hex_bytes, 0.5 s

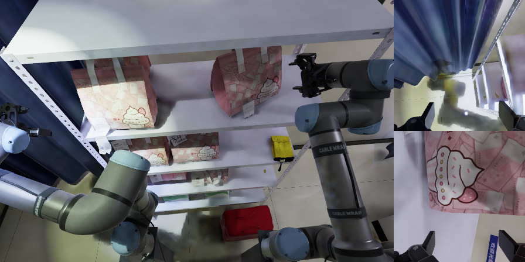R 332 576 620, -37 62 69, -27 -78 56, 88. L -702 759 507, 0 89 47, 100 1 -1, 88. Camera 2126, -3 83 55, 100 4 0

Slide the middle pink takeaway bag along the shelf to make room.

8057FE83F800800800000800800800800800800000
